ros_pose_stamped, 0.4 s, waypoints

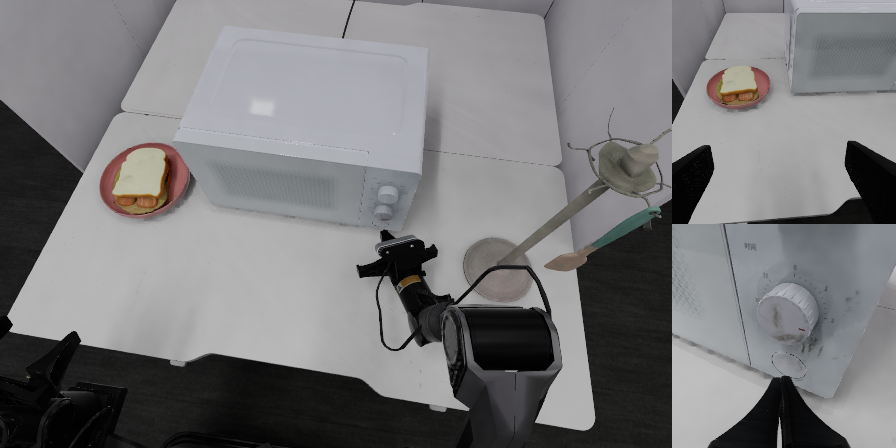R 422 -182 64, 83 38 -40, 42 -91 1, 0. L 110 289 267, 88 -6 -47, -5 -100 3, 100. Camera 98 -129 783, 42 7 -90, 16 -99 0
right_pose: {position: {x: 0.4216, y: -0.1817, z: 0.0643}, orientation: {x: -0.816, y: -0.183, z: -0.536, w: 0.115}}
right_gripper: {position: 0.0000}
left_pose: {position: {x: 0.1098, y: 0.2889, z: 0.2668}, orientation: {x: 0.858, y: -0.014, z: 0.512, w: 0.024}}
left_gripper: {position: 0.0998}

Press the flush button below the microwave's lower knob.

right_pose: {position: {x: 0.4337, y: -0.1810, z: 0.0603}, orientation: {x: -0.814, y: -0.179, z: -0.539, w: 0.120}}
left_pose: {position: {x: 0.1099, y: 0.2887, z: 0.2669}, orientation: {x: 0.858, y: -0.014, z: 0.512, w: 0.025}}
